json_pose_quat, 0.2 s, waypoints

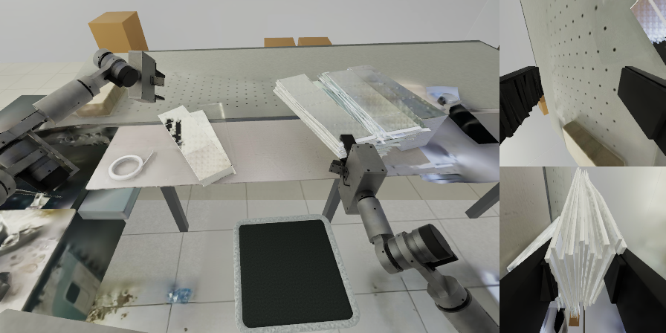R 618 -165 145, 99 11 -2, 2 2 100, 32. L 899 460 125, 77 2 -64, -64 -2 -77, 72. Base. Head 8 46. Camera 125 8 550, 69 11 -72, 14 -99 -2
{"right": {"position": [0.618, -0.165, 0.145], "rotation": [0.474, 0.472, 0.535, 0.516], "gripper": 0.032}, "left": {"position": [0.899, 0.460, 0.125], "rotation": [0.303, -0.650, 0.632, -0.295], "gripper": 0.072}, "base": [0.000, 0.000, 0.000], "head": [0.139, 0.799]}

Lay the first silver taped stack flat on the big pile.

{"right": {"gripper": 0.000}, "left": {"position": [0.902, 0.459, 0.125], "rotation": [0.303, -0.650, 0.632, -0.294]}, "head": [0.138, 0.798]}
